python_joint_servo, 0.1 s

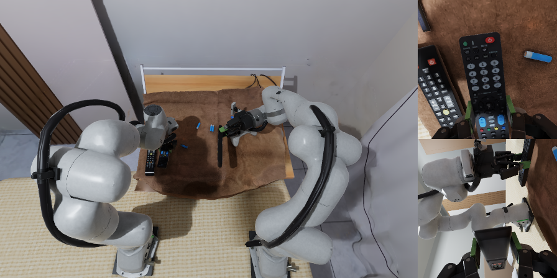R joints -22 35 23 -109 57 79 -49, 459 -60 185, -50 87 0, 0 0 -100, 50. L joints -2 -2 -9 -150 0 148 -7, 426 222 47, 0 0 -100, -4 -100 0, 48. Camera -121 -5 1112, 51 0 -86, 4 -100 2
right.servo_j([-0.384, 0.604, 0.409, -1.897, 0.999, 1.384, -0.858])
right.gripper.move(0.050)
left.servo_j([-0.041, -0.033, -0.153, -2.613, -0.008, 2.584, -0.123])
left.gripper.move(0.048)

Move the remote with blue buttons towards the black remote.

right.gripper.move(0.010)
left.servo_j([-0.068, -0.042, -0.188, -2.603, -0.013, 2.566, -0.196])
left.gripper.move(0.008)
